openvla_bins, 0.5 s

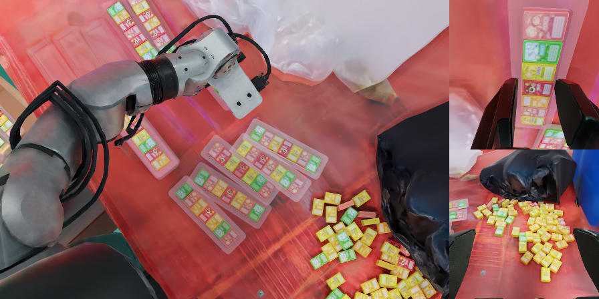R 73 271 723, 72 -54 43, 65 74 -16, 82. L -21 -124 963, -5 6 100, -78 63 -8, 30. Camera 933, 0 -19 -98

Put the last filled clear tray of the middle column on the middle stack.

128 128 128 128 128 128 255 128 127 116 128 129 129 0
